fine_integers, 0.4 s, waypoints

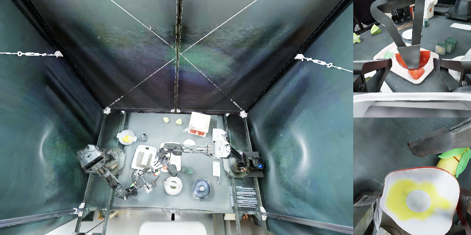R -83 120 145, -54 30 -79, -55 58 60, 50. L -89 127 143, 63 -70 -32, -76 -64 -10, 63. Camera -218 7 1238, 44 -1 -90, 2 -100 2
-8295,12039,14463,10614,-24219,-7216,4950,-8926,12737,14303,20145,-10267,15121,6323

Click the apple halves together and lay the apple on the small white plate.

-8295,12039,14463,10624,-24224,-7216,4351,-8451,12365,14059,20159,-10272,15157,6367
